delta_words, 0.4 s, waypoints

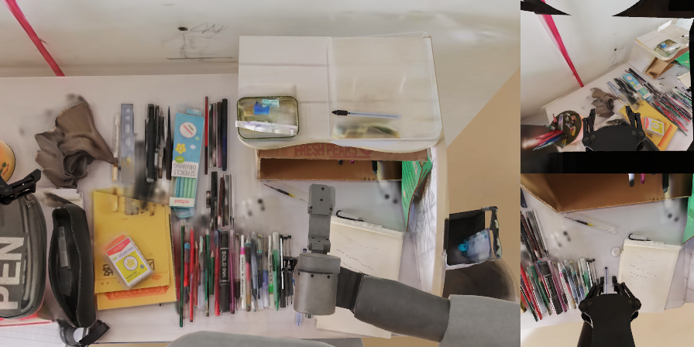R 82 1134 158, 2 97 25, 100 0 -8, 20. L -379 951 284, 43 58 69, 86 -4 -50, 72. Camera 1159, 0 96 27, 100 0 0

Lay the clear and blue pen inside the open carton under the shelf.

R down 10 near 1 tipaway 0 open 1
